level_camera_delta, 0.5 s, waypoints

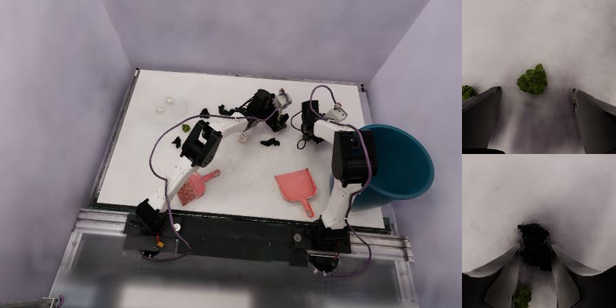R 405 923 572, 68 64 37, 48 0 -88, 33. L 235 926 664, 84 42 35, 40 -2 -92, 83. Camera 947, 1 89 46, 100 -1 0

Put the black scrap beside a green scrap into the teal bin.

R505439487498495501498 L485448491495496507501
